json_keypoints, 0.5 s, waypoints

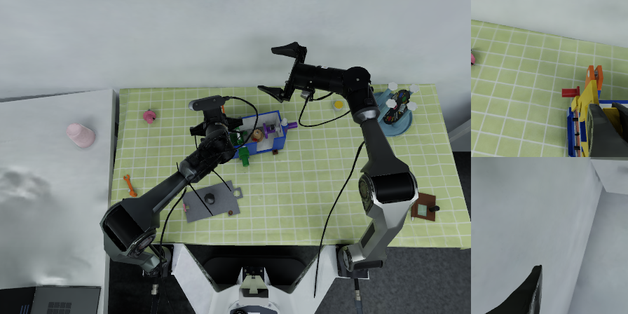R 472 -54 337, 39 89 -22, -91 34 -23, 99. L 387 102 236, 70 13 -70, 20 -98 1, 11. Camera -4 -1 999, 33 5 -94, 0 -100 -6
{"right": {"points": [425.2, -161.1, 364.1, 526.6, -74.5, 351.0, 417.9, -33.6, 323.2]}, "left": {"points": [303.1, 85.6, 320.8, 389.9, 86.7, 236.4, 383.8, 116.7, 236.2]}}

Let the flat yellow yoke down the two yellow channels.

{"right": {"points": [425.2, -161.1, 363.9, 527.0, -74.6, 350.9, 417.4, -33.5, 322.8]}, "left": {"points": [303.0, 83.2, 316.5, 388.0, 90.3, 231.5, 384.1, 109.9, 231.5]}}
